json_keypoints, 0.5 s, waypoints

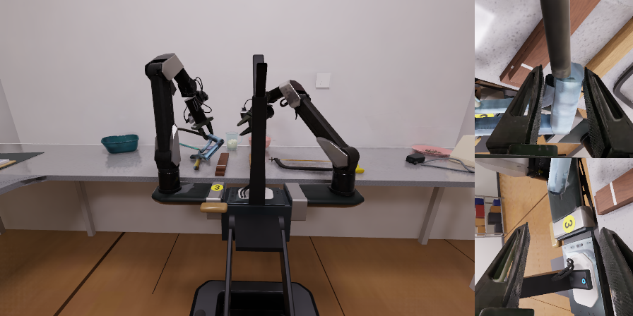R 265 60 194, -50 76 -41, 47 -16 -87, 53. L 256 216 163, 22 -36 -91, 61 -67 42, 30. Camera -787 40 389, 95 3 -31, 4 -100 0
{"right": {"points": [325.1, -32.1, 242.8, 248.5, 65.6, 225.3, 282.3, 53.7, 162.0]}, "left": {"points": [229.1, 259.3, 271.6, 271.4, 199.7, 173.2, 240.7, 233.2, 152.4]}}

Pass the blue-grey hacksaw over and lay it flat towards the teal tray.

{"right": {"points": [331.2, -73.5, 260.3, 255.8, 25.3, 242.8, 289.7, 12.5, 178.8]}, "left": {"points": [248.7, 328.7, 256.7, 257.6, 287.7, 143.8, 248.6, 304.8, 138.6]}}
